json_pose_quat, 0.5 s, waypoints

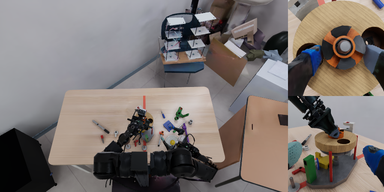R 228 -141 180, 60 78 16, 79 -61 -1, 84. L 333 1 145, 59 -25 -77, -38 -92 1, 50. Camera -131 -18 1224, 52 1 -86, -2 -100 -2
{"right": {"position": [0.228, -0.141, 0.180], "rotation": [0.338, -0.584, -0.286, -0.681], "gripper": 0.084}, "left": {"position": [0.333, 0.001, 0.145], "rotation": [0.072, 0.922, -0.181, 0.334], "gripper": 0.050}}

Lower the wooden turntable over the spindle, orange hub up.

{"right": {"rotation": [0.337, -0.583, -0.287, -0.682], "gripper": 0.083}, "left": {"position": [0.330, 0.000, 0.121], "rotation": [0.070, 0.924, -0.181, 0.330], "gripper": 0.037}}
